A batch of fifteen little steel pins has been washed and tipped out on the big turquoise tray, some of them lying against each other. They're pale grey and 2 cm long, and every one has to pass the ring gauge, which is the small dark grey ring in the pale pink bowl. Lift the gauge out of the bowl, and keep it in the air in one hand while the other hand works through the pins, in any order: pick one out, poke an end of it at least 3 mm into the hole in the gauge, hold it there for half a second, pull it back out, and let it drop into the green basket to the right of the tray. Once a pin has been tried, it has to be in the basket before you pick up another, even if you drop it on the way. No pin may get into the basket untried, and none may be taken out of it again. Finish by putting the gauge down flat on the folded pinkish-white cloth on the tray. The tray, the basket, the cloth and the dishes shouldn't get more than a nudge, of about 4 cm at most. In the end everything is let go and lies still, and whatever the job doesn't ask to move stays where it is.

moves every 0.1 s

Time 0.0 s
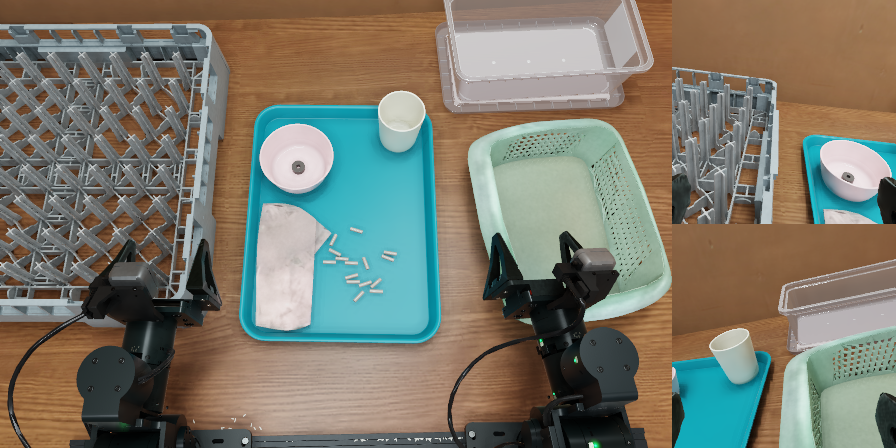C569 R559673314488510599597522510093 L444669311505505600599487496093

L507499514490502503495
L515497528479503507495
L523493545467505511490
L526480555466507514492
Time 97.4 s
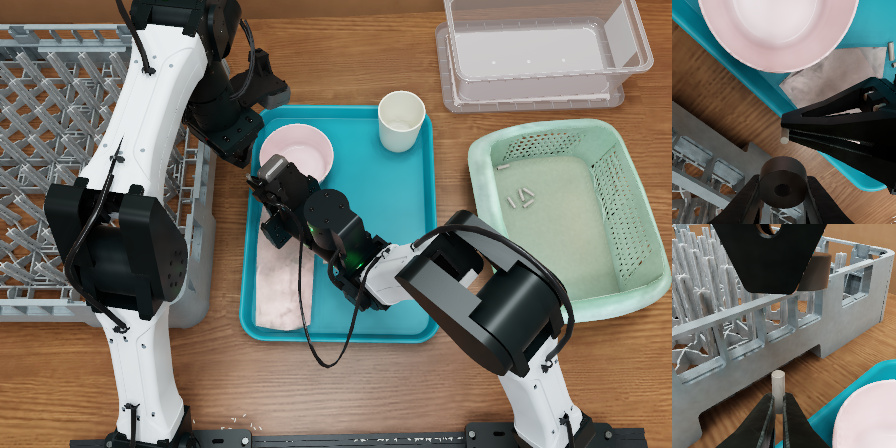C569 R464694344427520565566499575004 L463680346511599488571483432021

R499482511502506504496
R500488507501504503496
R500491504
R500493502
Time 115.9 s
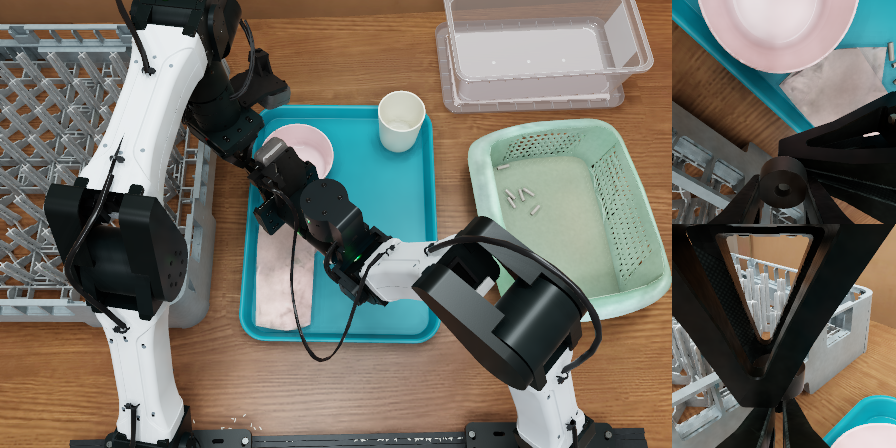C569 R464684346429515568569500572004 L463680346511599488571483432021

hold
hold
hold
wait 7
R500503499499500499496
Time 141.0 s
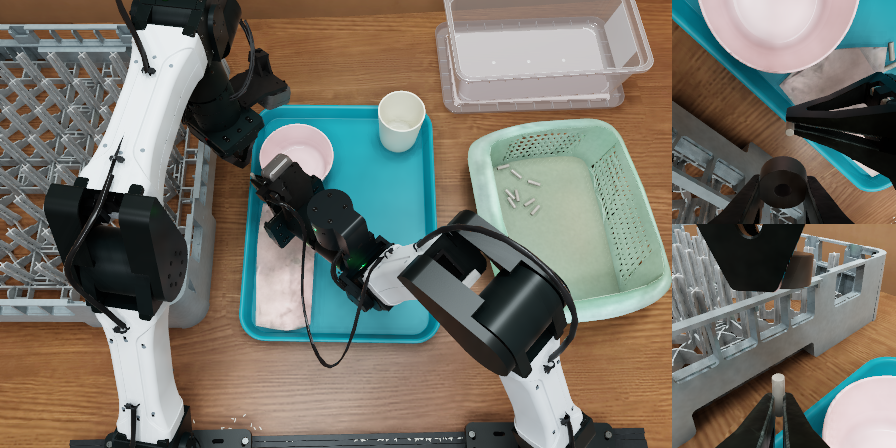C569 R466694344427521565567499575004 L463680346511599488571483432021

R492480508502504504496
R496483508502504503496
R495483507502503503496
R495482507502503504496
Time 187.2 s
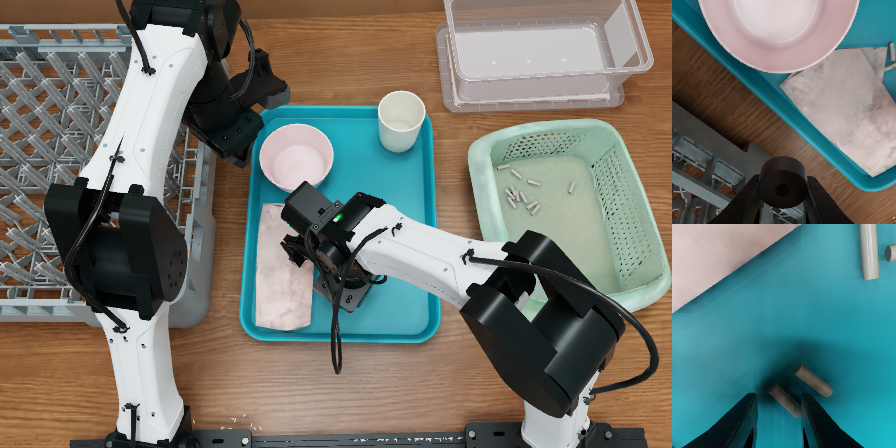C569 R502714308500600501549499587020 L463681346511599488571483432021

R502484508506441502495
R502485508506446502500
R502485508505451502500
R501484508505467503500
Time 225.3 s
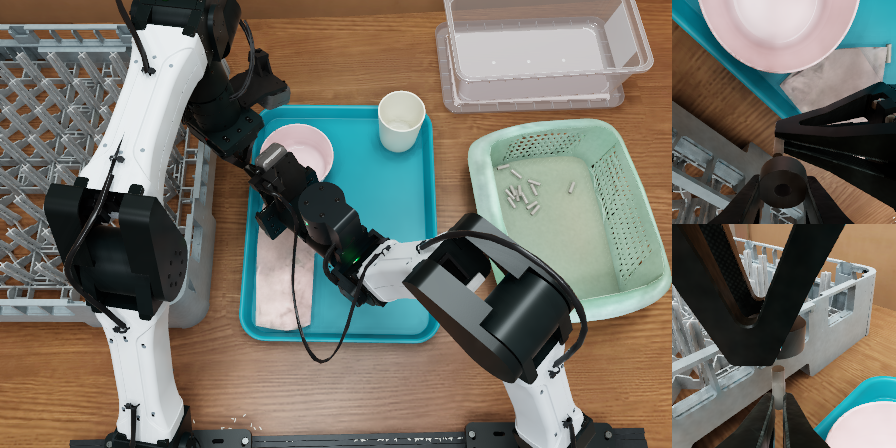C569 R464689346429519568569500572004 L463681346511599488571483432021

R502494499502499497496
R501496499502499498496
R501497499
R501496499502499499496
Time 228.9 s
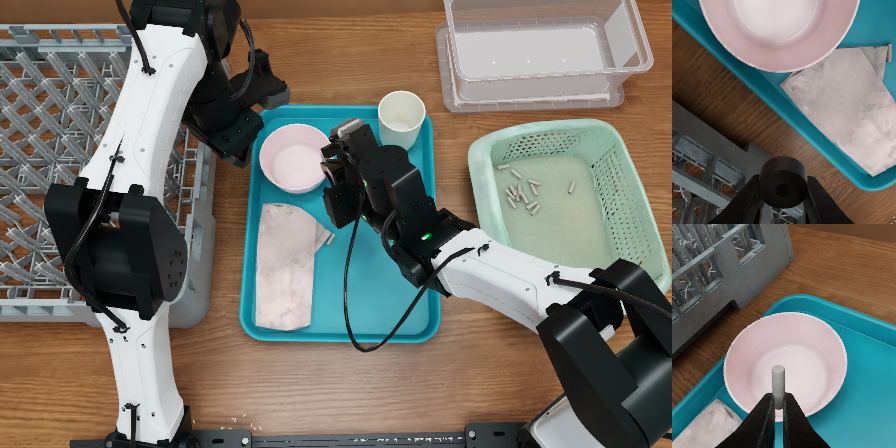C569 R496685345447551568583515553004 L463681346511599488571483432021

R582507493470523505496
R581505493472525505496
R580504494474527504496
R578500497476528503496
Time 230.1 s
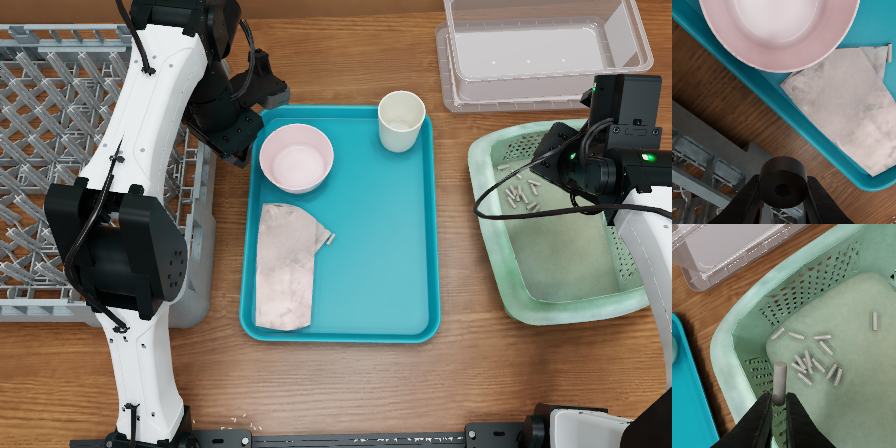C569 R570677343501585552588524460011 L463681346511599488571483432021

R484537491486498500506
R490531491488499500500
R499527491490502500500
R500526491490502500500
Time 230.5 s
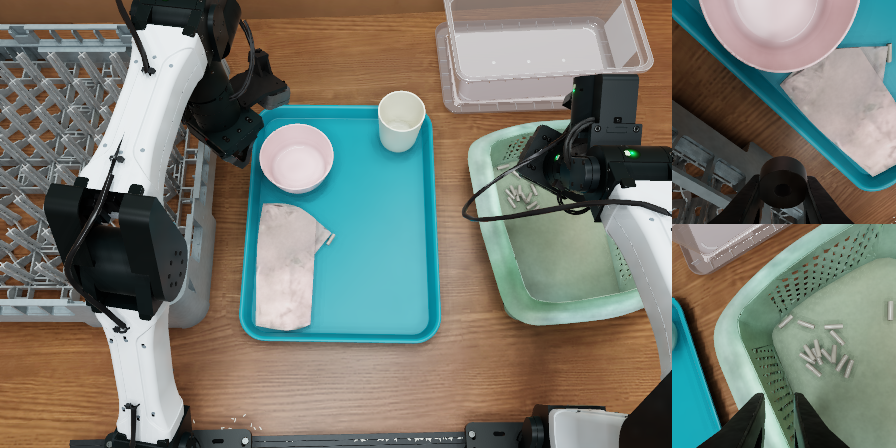C569 R567679343499587550589523461014 L463681346511599488571483432021

R500525491490502500500
R500525492490502500500
R500521493492501500500
R500513495495501499500
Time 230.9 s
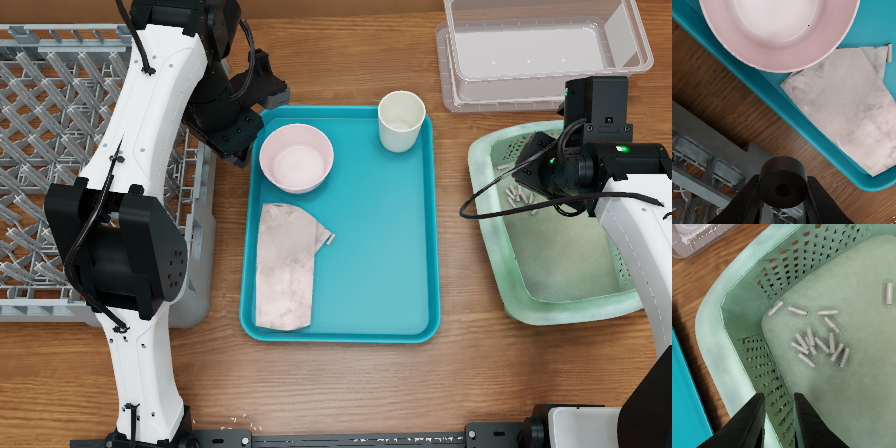C569 R567684341500590544589520459014 L463681346511599488571483432021

R500506496
R500503499
R500502499
hold
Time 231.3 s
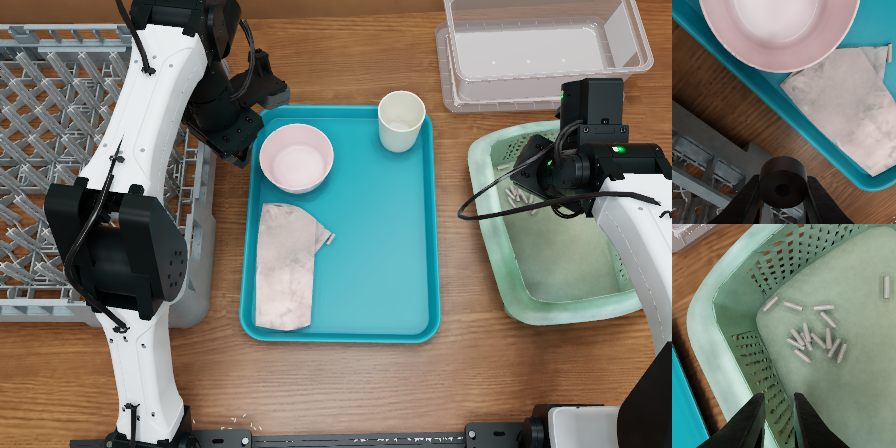C569 R567685341501591542589519458014 L463681346511599488571483432021

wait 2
R482501496497490496505
R464502493494480492505
R442502492491466487511
R432498496491458484509
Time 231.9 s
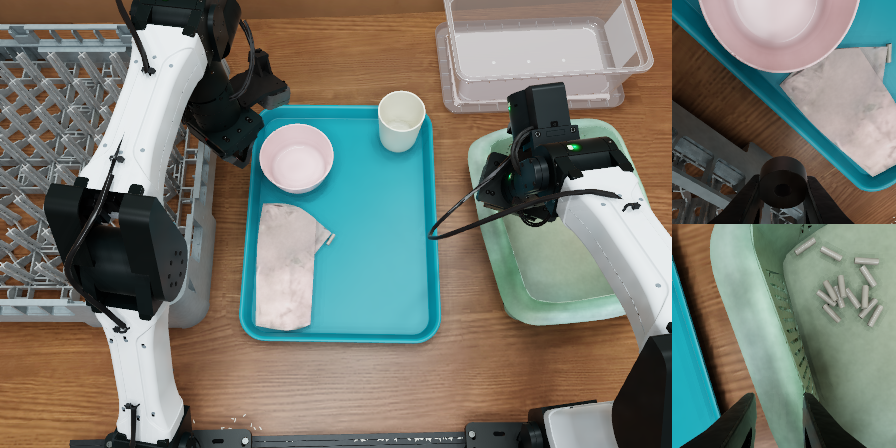C569 R553690335500596529597507478024 L463681346511599488571483432021

R425498500492452485508
R424503500493450487505
R424513499492450489500
R423520498491449491500
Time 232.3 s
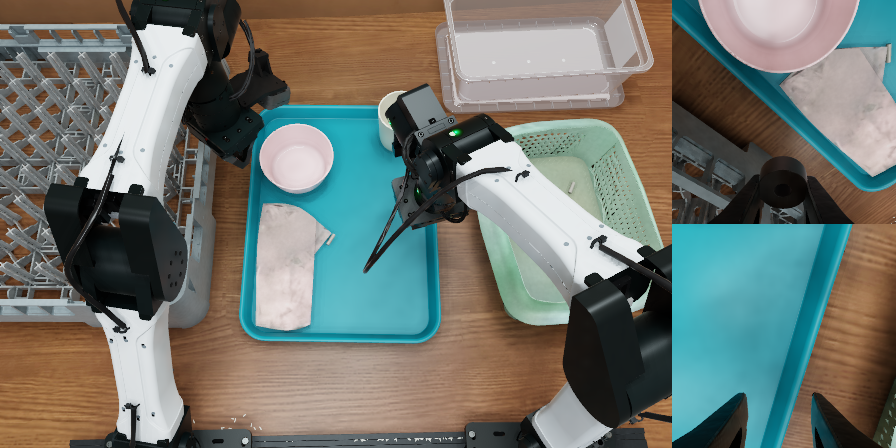C569 R526695331502599515595494531031 L463681346511599488571483432021

R422524497491448494500
R421526496490447497500
R428526496490452501500
R435528497491458504500
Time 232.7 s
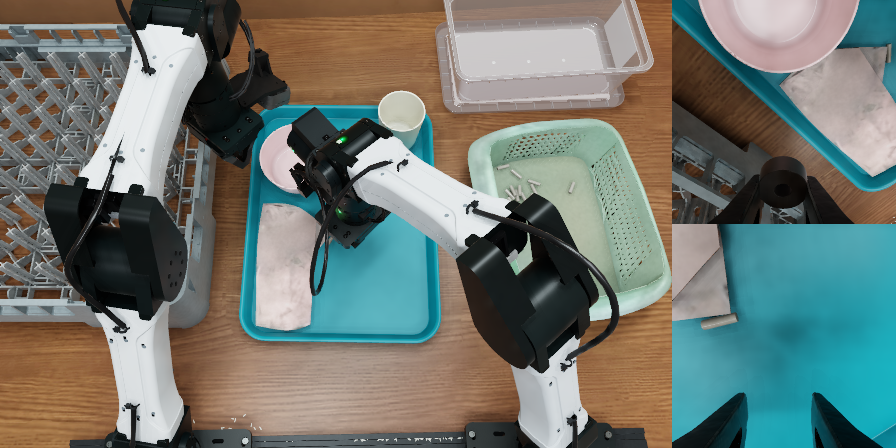C569 R503707328505600503566494575031 L463681346511599488571483432021

R458522499494472505500
R476516501497484505500
R487508504499492505500
R490505506501496506500
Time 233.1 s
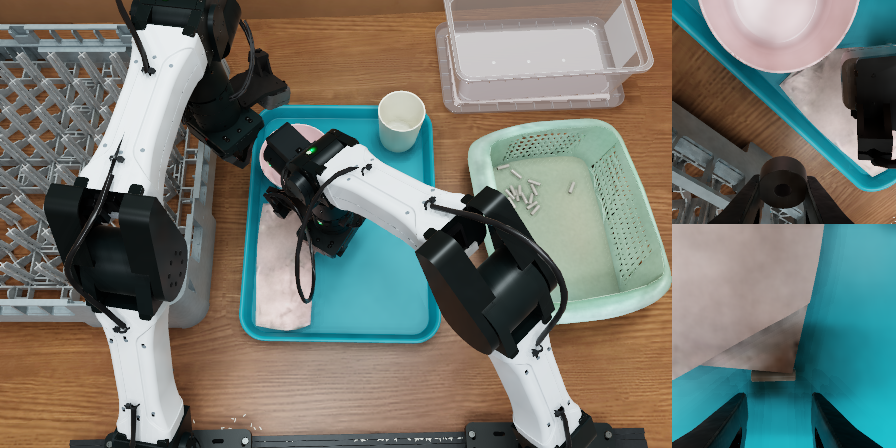C569 R497714327505600500553498585031 L463681346511599488571483432021

R491506505500497505500
R494508502499497504500
R496507500498498503500
R497505499498498503500
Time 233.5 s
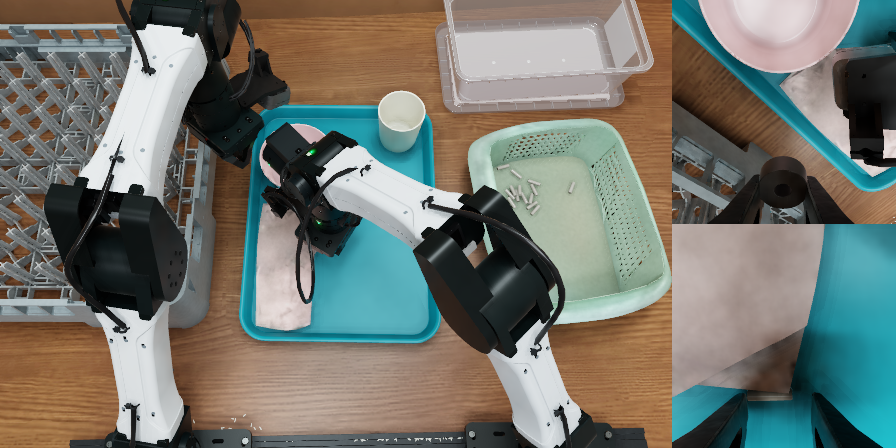C569 R496715328504600501552497585031 L463681346511599488571483432021

R496503499498498503500
R496503500498498503500
R496502500498498503500
R496502500498498503500
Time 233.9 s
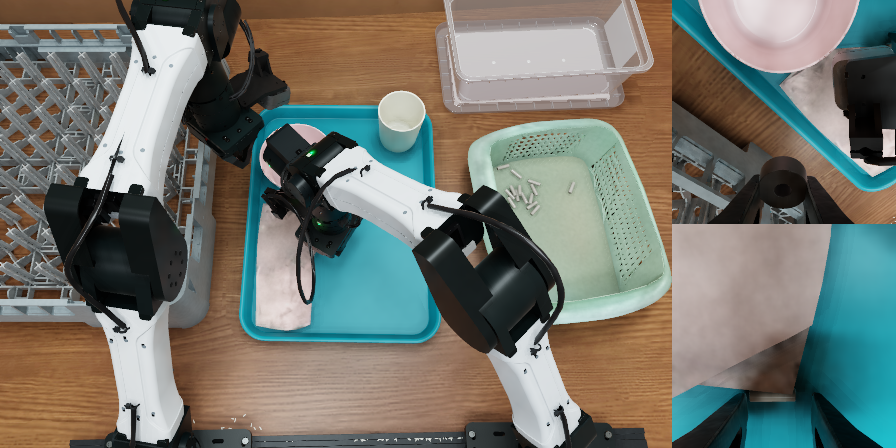C569 R496715327503600500551498586031 L463681346511599488571483432021

R496502501499499503500
R497501501
hold
hold
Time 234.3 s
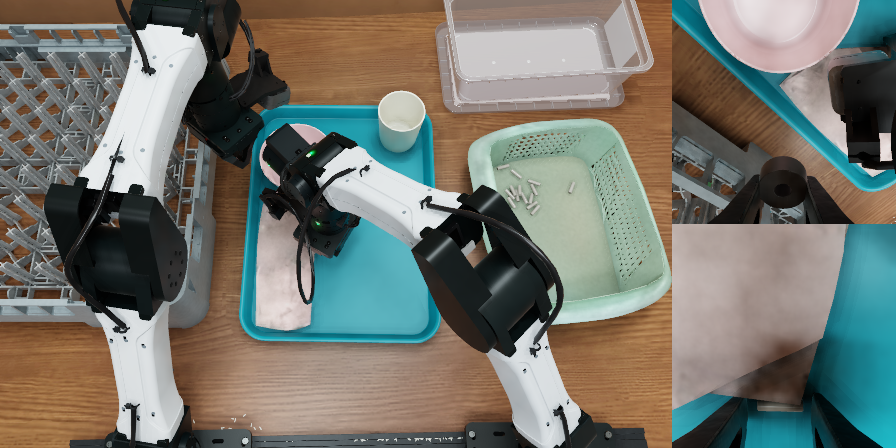C569 R494716327501600500550500586031 L463681346511599488571483432021

hold
hold
R501500501500500499469
R501500501500500499469
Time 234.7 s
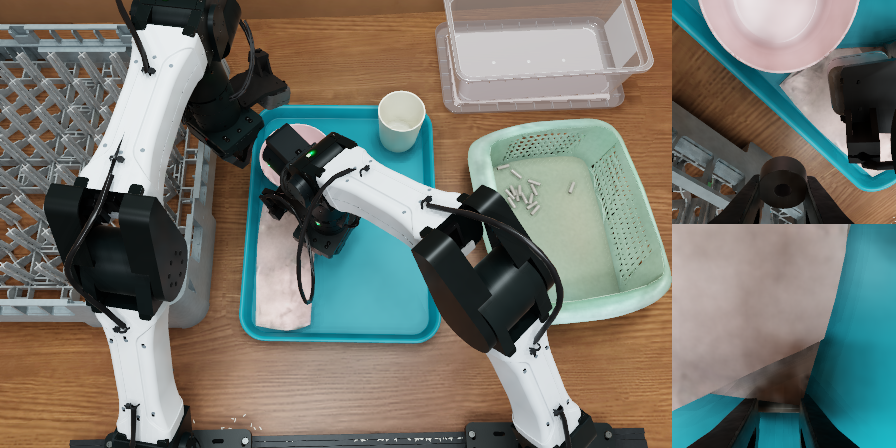C569 R494716327501600499550500586019 L463681346511599488571483432021

R501500501500500499481
R501500501500500499481
R501500501500500500481
R501498500500500499490
R503495498
R504492497499500499490
R506488495499500498490
R506489495499500498490
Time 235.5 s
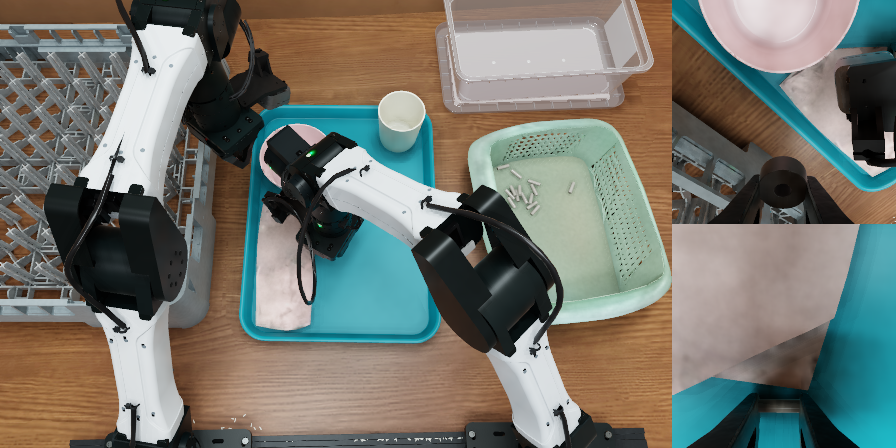C569 R496716325504600496550501587019 L463681346511599488571483432021

R503489498500500499490
R502493499500500500490
R501496501500500500490
R500499501
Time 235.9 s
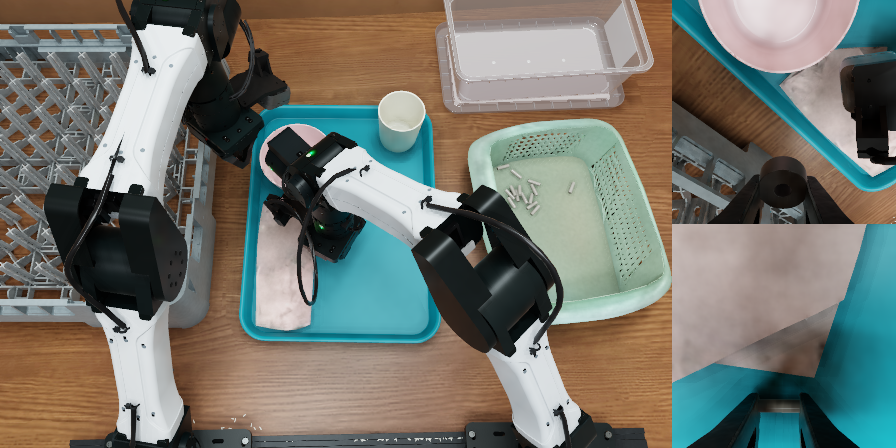C569 R497716324505600495550502587019 L463681346511599488571483432021

R501501500500501499490
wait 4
R501501500500500499514
R501501500500500499509
R500501500500500500507
hold
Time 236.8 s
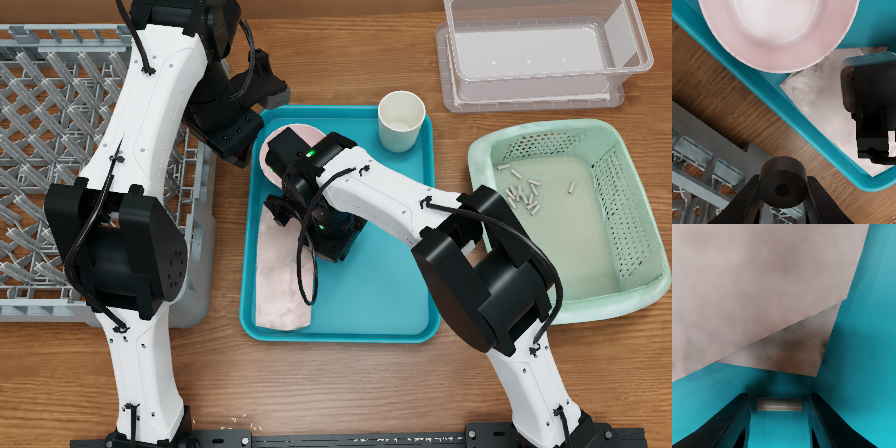C569 R497716324505600494550502587028 L463681346511599488571483432021

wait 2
R499494502501500501500
R497487503503500503500
R495479505505500504500
R494471507506500506500
R494472506507514506500
R493473505507528506500
R494474503507542505495
R494476501507550505495
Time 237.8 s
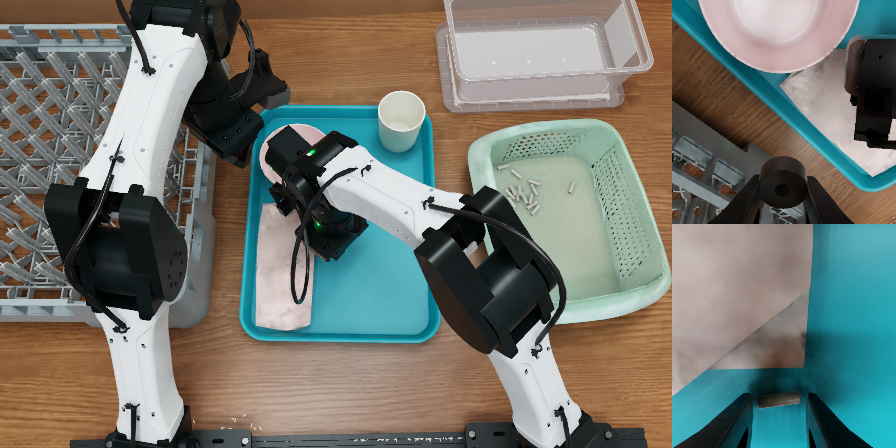C569 R497715324504600495571500571025 L463681346511599488571483432021

R494479500507554505495
R494479500506557506500
R494479499506557506500
R493479499506558506500
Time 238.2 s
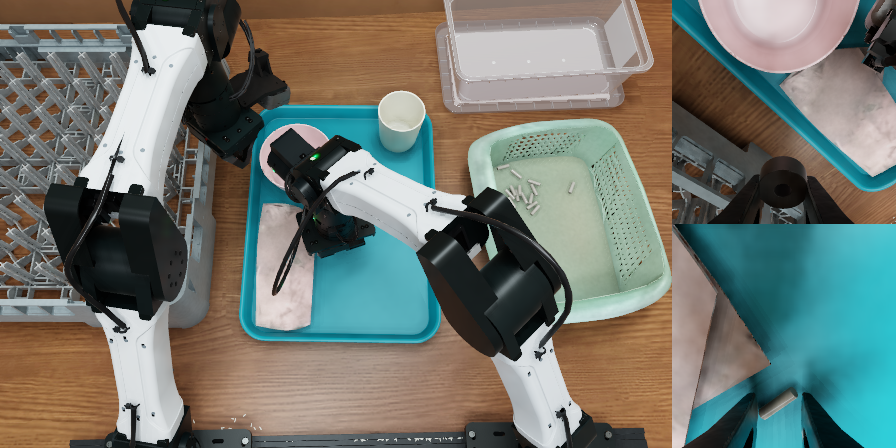C569 R497715324503600497597498524021 L463681346511599488571483432021

R492479498506558506495
R491479497505558506495
R492479497505553506500
R492479498505547507500
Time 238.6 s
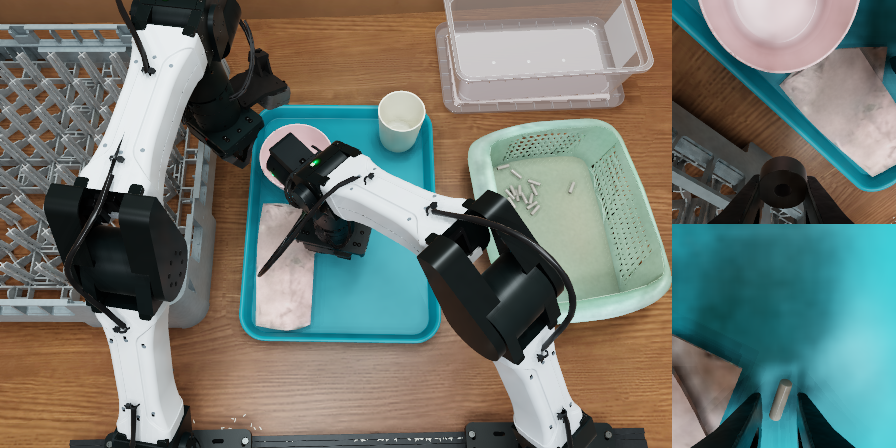C569 R496716323502600498595498470017 L463681346511599488571483432021

R493479499505532506500
R494479499505519505500
R494478500505509505500
R494478500505504505500
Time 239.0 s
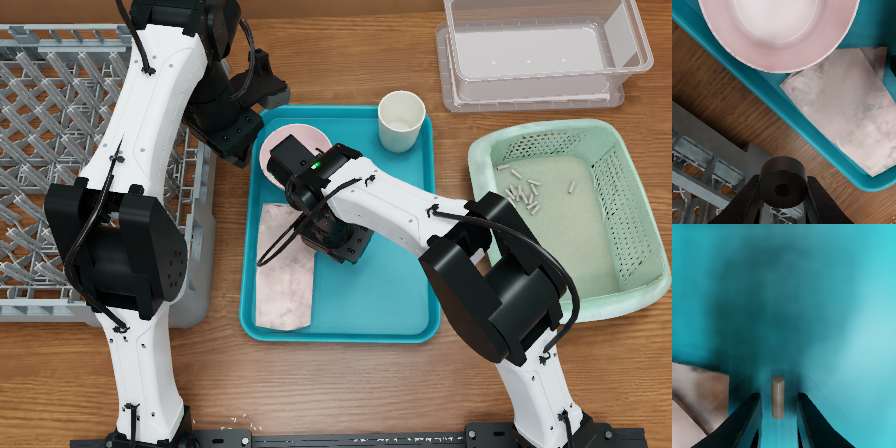C569 R496716323501600499587498450017 L463681346511599488571483432021

R494478500505502505500
R494478500505501505500
R494480501504500504500
R496487501503500503500
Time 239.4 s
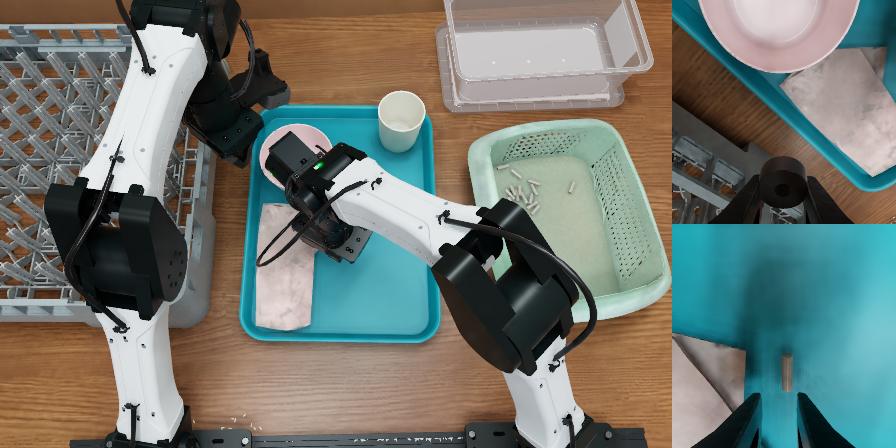C569 R495711323497600502586503449017 L463681346511599488571483432021

R498495501
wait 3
R501503499499499499500
R502506498
R503509498498499498500
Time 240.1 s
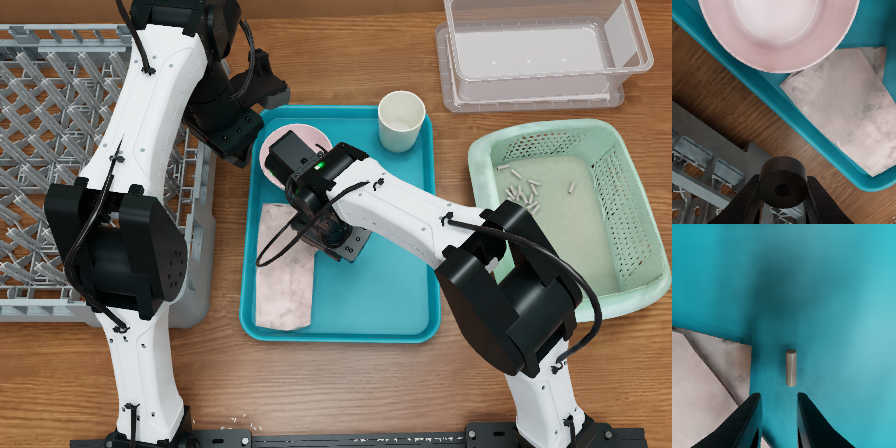C569 R495711323497600503586504449017 L463681346511599488571483432021

R504512497497499497500
R503513497497499497500
R504516497496499496500
R504518496496499496500
R504520496495499496500
R505520496495499496500
R504519496496499496500
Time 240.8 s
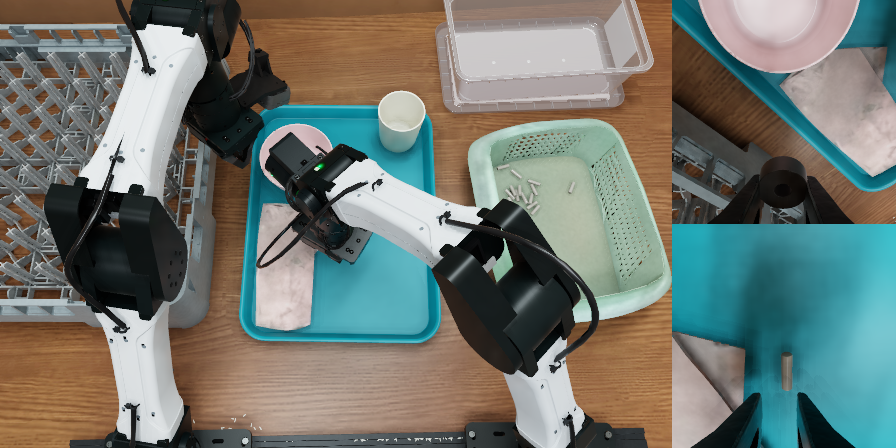C569 R495712323498600502586503449017 L463681346511599488571483432021

R504517496496499496500
R504517497496499496500
R504517497496499496500
R504516497496499496500
R503512498497499497500
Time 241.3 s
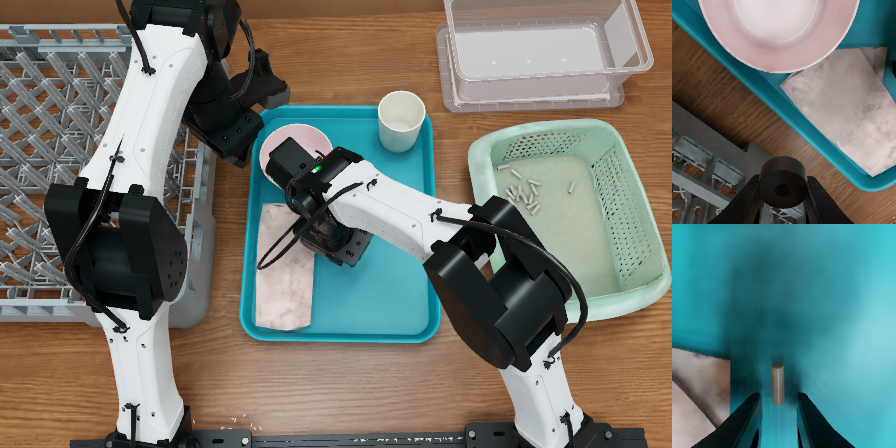C569 R496715322500600500586500449017 L463681346511599488571483432021

R500505500
hold
hold
hold
hold
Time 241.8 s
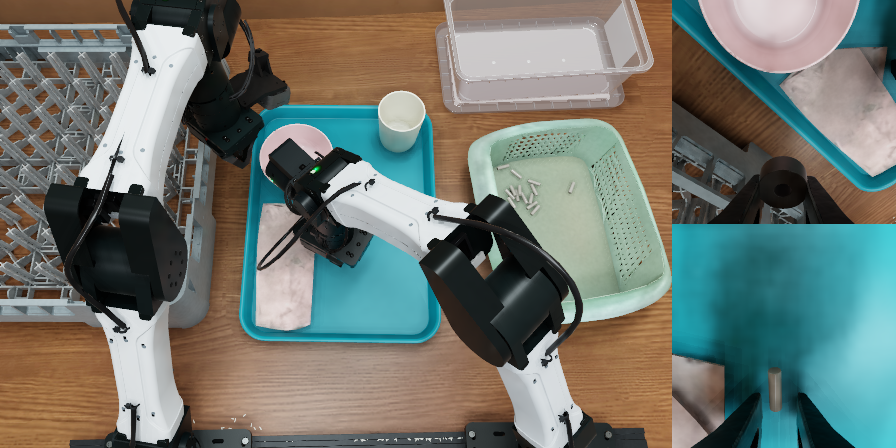C569 R496716322501600499586499449017 L463681346511599488571483432021

hold
hold
R500500501500500500483
R500500500500500500483
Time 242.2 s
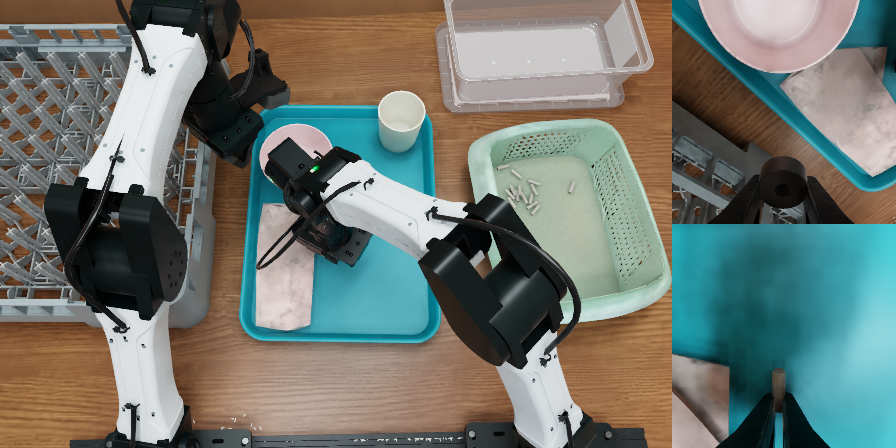C569 R496716322500600499586499450004 L463681346511599488571483432021

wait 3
R500496501501500501496
R499492502502500502496
R497484503503500503496
R496477504505500505496
R495465506507497507496
R494452507509494509496
R490450511518484515496
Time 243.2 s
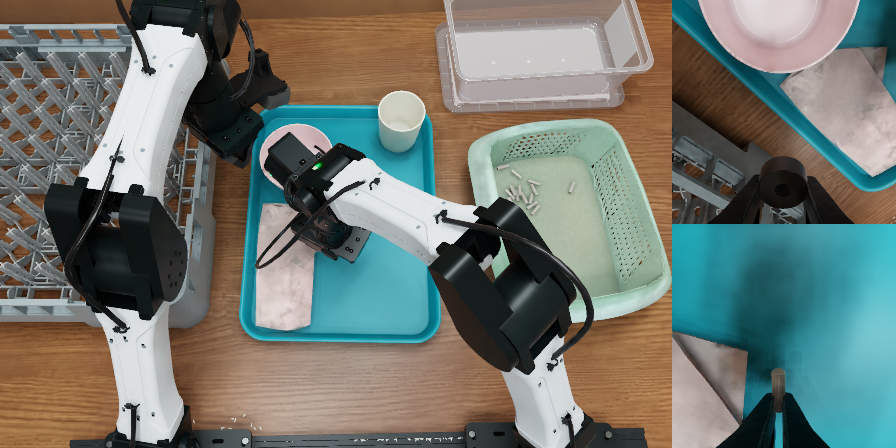C569 R494710324496600504588506453004 L463681346511599488571483432021

R487454513524476519496
R490465510528470518496
R494475507529467514496
R496481505531467510496
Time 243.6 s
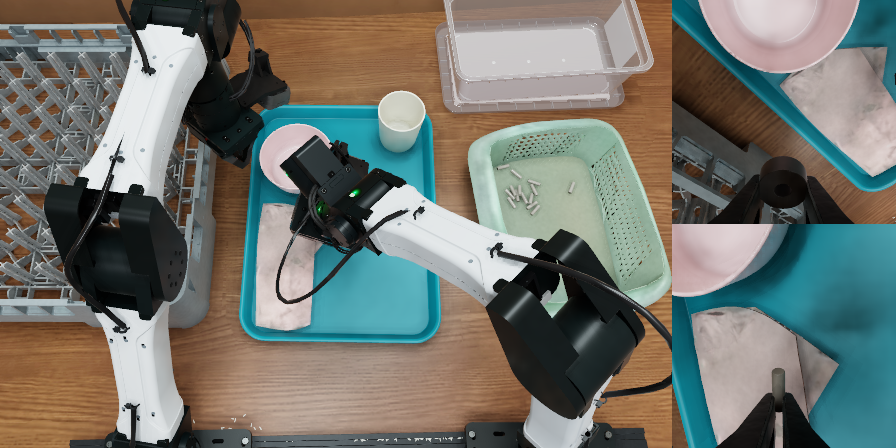C569 R488702330469590531592536486004 L463681346511599488571483432021

R496481504533467508496
R495480504536469506496
R495480505538471505496
R496481505540474502496
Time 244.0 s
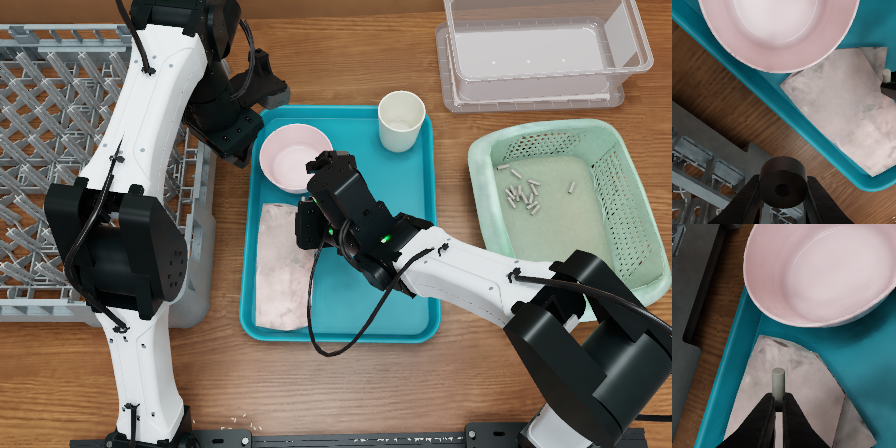C569 R484698334447567552585543531004 L463681346511599488571483432021

R497483505541477500496
R495484507542480499496
R493489508542483497496
R486503512540487493496
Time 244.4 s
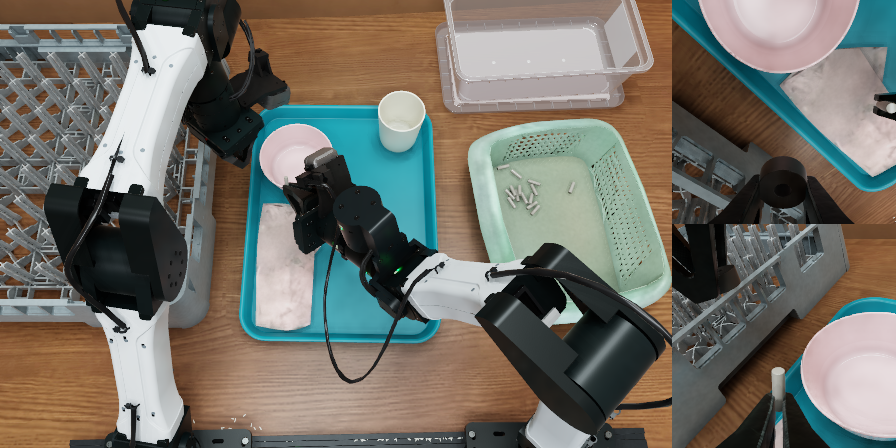C569 R479689338433535566574528561004 L463681346511599488571483432021

R479510515538490492496
R470510518525494492496
R461503521514497494496
R465483515508498499496
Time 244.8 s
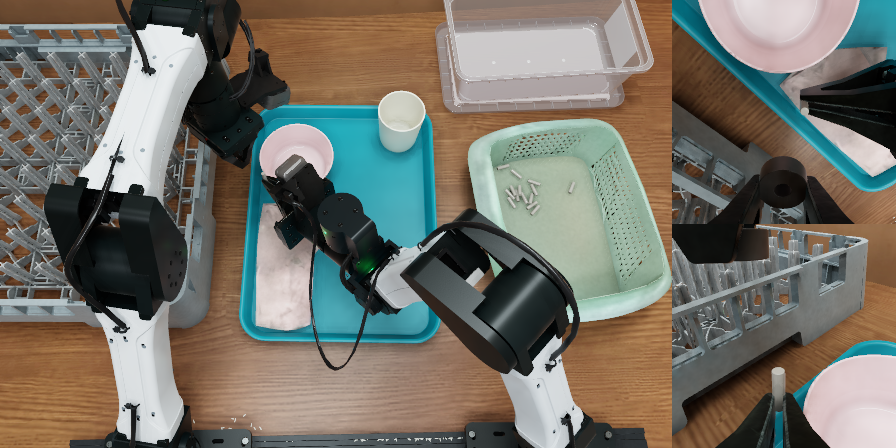C569 R468695345429520567569503572004 L463681346511599488571483432021

R477477508506499501496
R491482504503501501496
R497486503502501501496
R498487502502501502496
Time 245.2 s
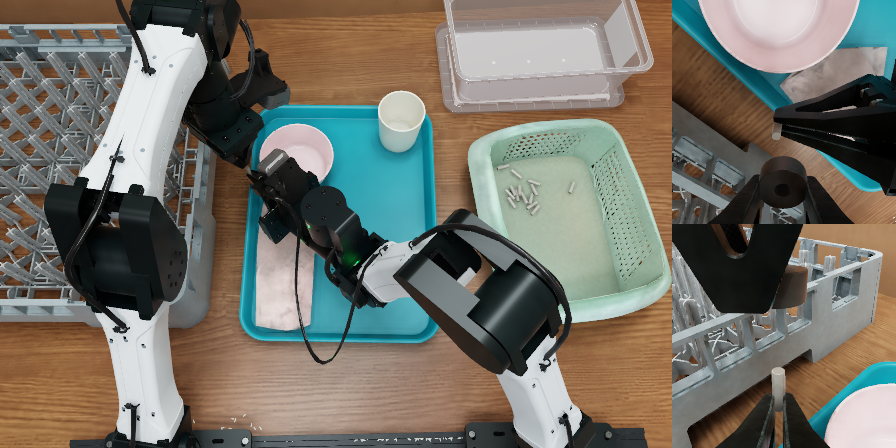C569 R465694346429520567568501573004 L463681346511599488571483432021

R499485502503501502496
R498485502503501502496
R498486502503501502496
R498486502502501503496
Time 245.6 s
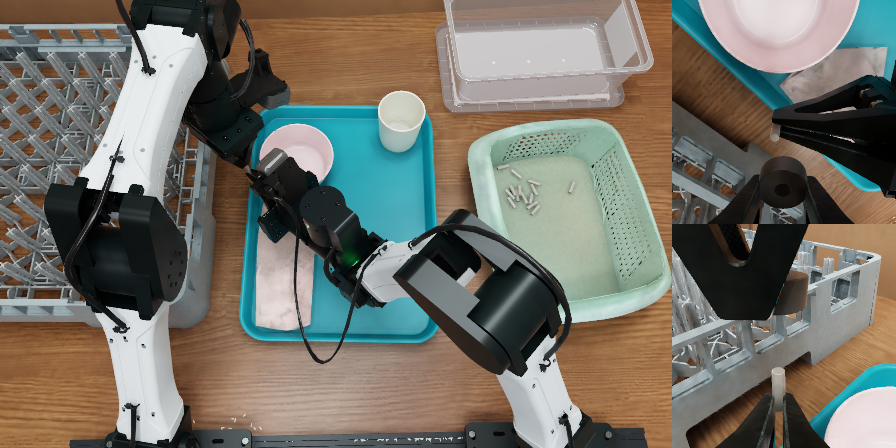C569 R464694346429520567569500573004 L463681346511599488571483432021

R499488501502501502496
R500489501
R500489500
R500489500
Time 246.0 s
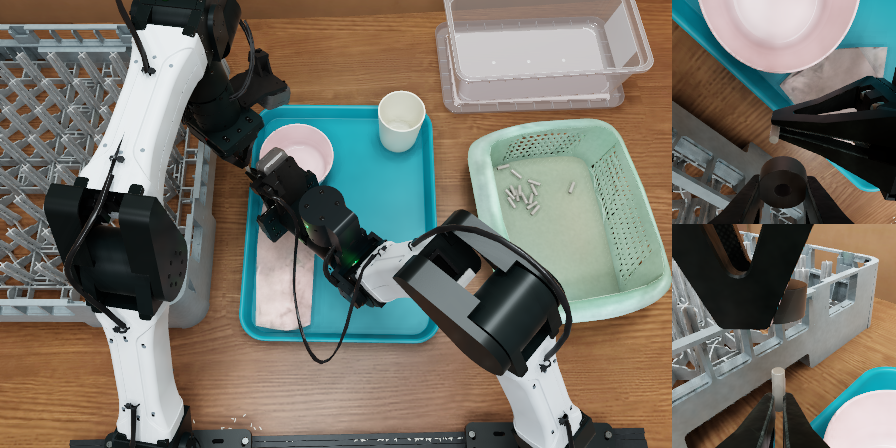C569 R464692346429519568569500572004 L463681346511599488571483432021

R500491500
R500495500
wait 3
R502499500502499498496
R503497500503499495496
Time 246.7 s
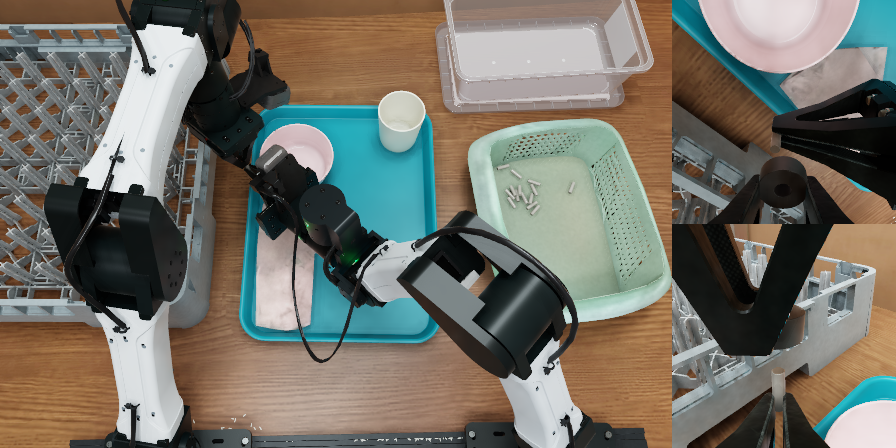C569 R464690346429518568569499572004 L463681346511599488571483432021

R503494500505499494496
R504493500505499494496
R503496500504499495496
R503499500502500496496
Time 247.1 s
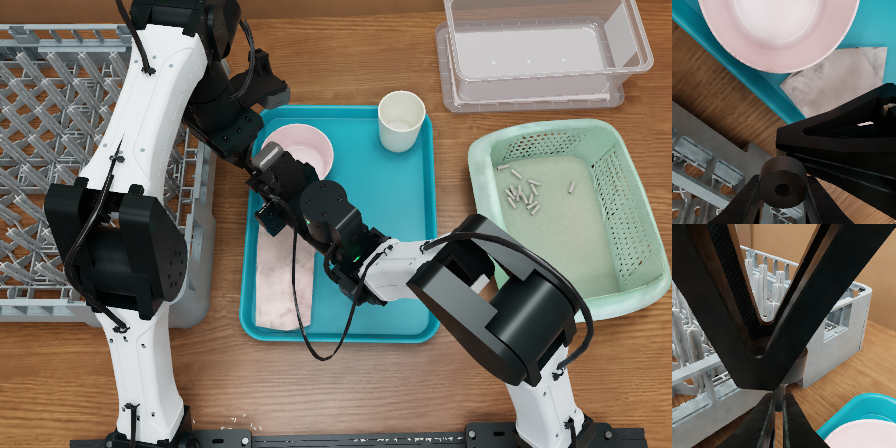C569 R464686346429516569568492573004 L463681346511599488571483432021

R503499500
R503498500500500499496
R501495500501500500496
R500495500501500500496
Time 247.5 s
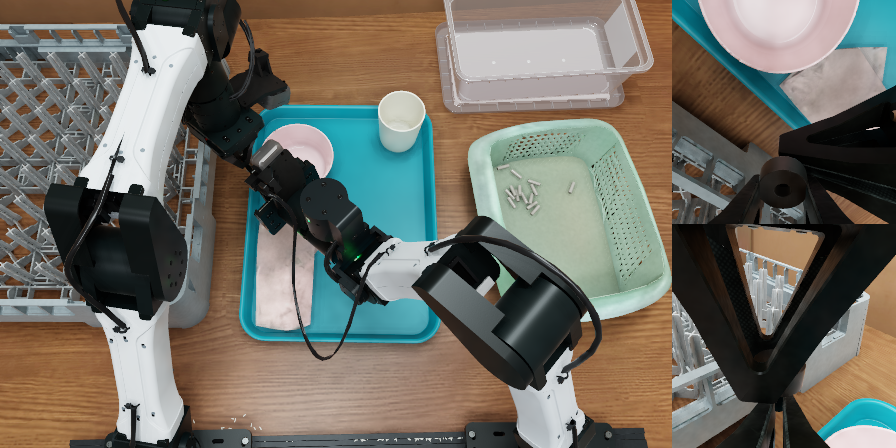C569 R465684346429516569568491573004 L463681346511599488571483432021

R500497500
hold
hold
hold
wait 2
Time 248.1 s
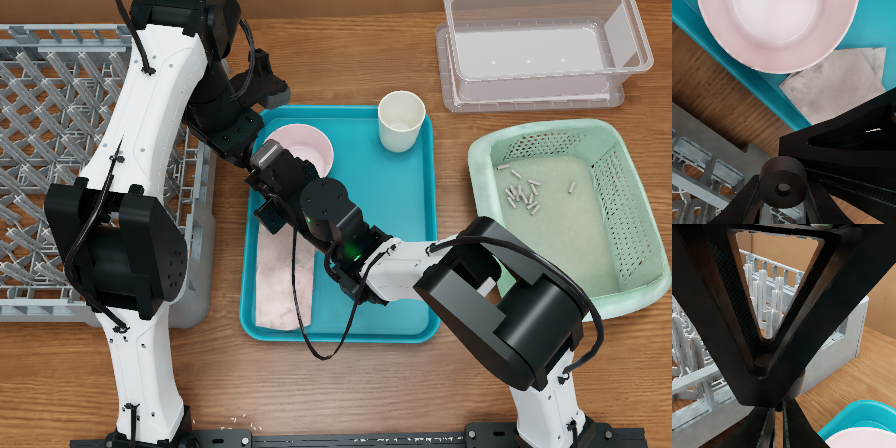C569 R465684346429516569568491572004 L463681346512599488571483432021

hold
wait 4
R500503499499499499496
R500507499498499498496
R501511498497500497496
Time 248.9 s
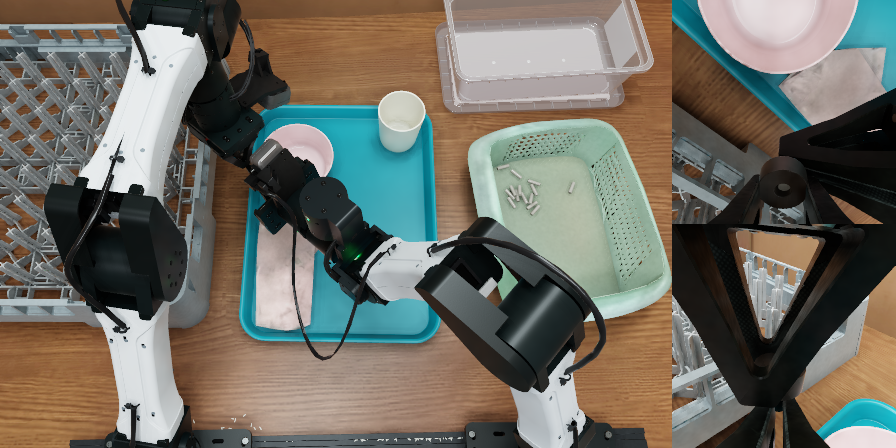C569 R465684346429517569568491572004 L463681346512599488571483432021

R502516498495499495496
R502520497494500494496
R502519497494499495496
R525511498489503496496
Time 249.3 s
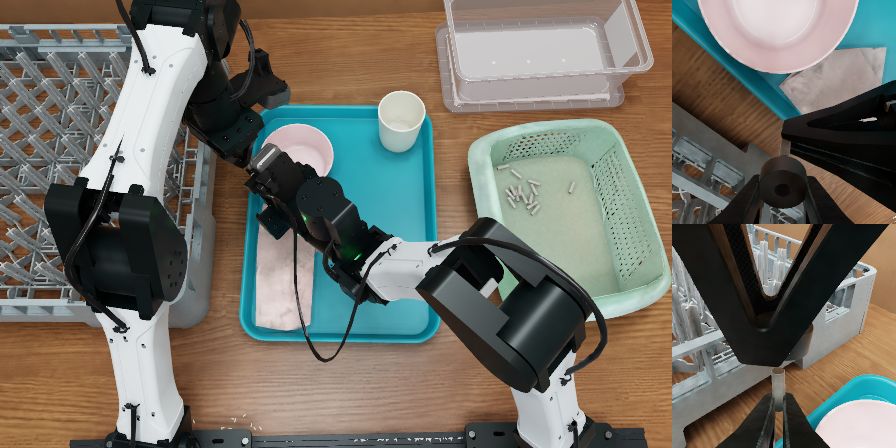C569 R466689345431527567568491573004 L463681346512599488571483432021

R547505498484506496496
R571498498479511497496
R584500500476514497496
R587505497474515497496
